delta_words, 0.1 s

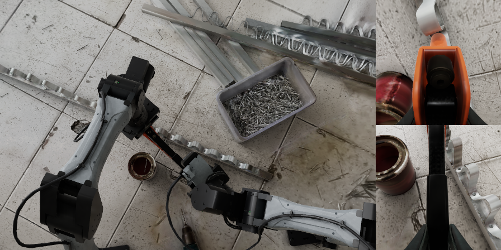R 6 954 88, -54 68 50, 69 1 73, 19. L -116 954 204, 9 99 -9, 68 0 73, 30. Camera 1049, 0 98 21, 100 0 0

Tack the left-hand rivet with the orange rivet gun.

R right 1 away 3 tipaway 7 cw 1 tipleft 5 close 4 L left 2 down 1 away 4 tipaway 1 tipleft 1 close 30
